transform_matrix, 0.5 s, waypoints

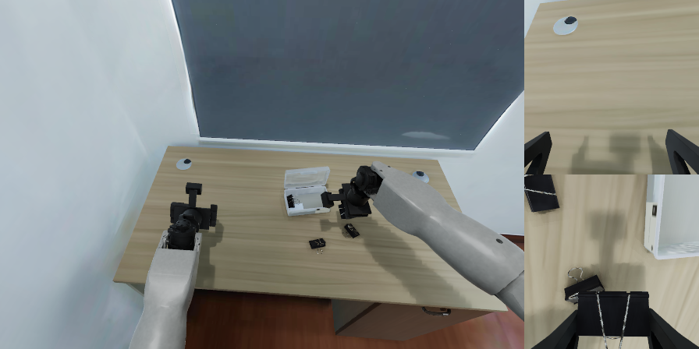R 606 -216 109, 14 4 -99, 99 7 14, 49. L 607 272 125, 80 6 -60, -2 -99 -13, 89. Base. Camera 158 62 841, 63 0 -77, 0 -100 0
right matrix: -0.077 0.987 0.142 0.606 0.996 0.071 0.045 -0.216 0.034 0.145 -0.989 0.109; gripper: 0.049
left matrix: 0.600 -0.020 0.800 0.607 -0.116 -0.991 0.062 0.272 0.791 -0.130 -0.597 0.125; gripper: 0.089
base: 0.000 0.000 0.000

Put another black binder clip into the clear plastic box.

right matrix: -0.115 0.955 0.272 0.672 0.992 0.096 0.083 -0.111 0.054 0.279 -0.959 0.117; gripper: 0.039
left matrix: 0.600 -0.021 0.800 0.607 -0.117 -0.991 0.061 0.272 0.791 -0.130 -0.598 0.125
